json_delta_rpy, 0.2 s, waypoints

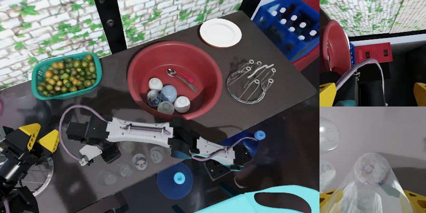R 244 142 88, -5 18 -98, 98 21 -1, 61. L 297 238 334, 57 -82 6, -10 0 99, 84. Camera 41 4 808, 37 -17 -91, -41 -91 0

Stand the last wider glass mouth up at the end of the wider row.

{"right": {"position": {"x": 1.0, "y": -0.2, "z": -8.4}, "rotation": {"roll": -0.4, "pitch": 0.2, "yaw": 0.0}, "grip": 0.53}, "left": {"position": {"x": 0.0, "y": 0.0, "z": -0.1}, "grip": 0.90}}
